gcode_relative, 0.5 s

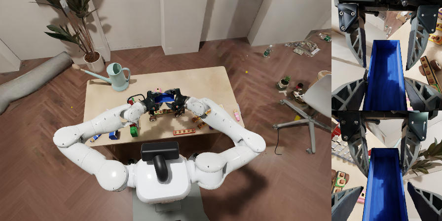R 478 -53 299, 53 72 -45, 62 3 78, 70. L 476 -9 299, 58 -68 -45, -63 -4 -77, 52. Camera -138 -21 1304, 46 -1 -89, -6 -100 -2

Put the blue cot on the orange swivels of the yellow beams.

T1 G91 G1 X1.2 Y2.1 Z-1.2 A0.0 B0.1 C0.2 S11.6
T2 G91 G1 X0.0 Y0.0 Z0.0 A0.0 B0.0 C0.0 S10.8
